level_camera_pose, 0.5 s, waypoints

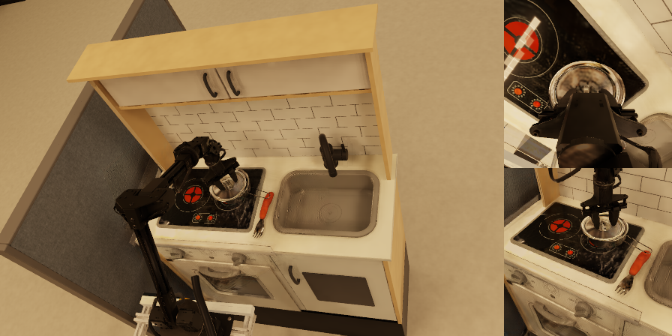R -367 882 682, 0 100 3, 86 -2 51, 30. Camera 931, -26 75 61, 95 32 0
R408720421500600503586498551030

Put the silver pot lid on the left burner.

R406716421500600502587499549000
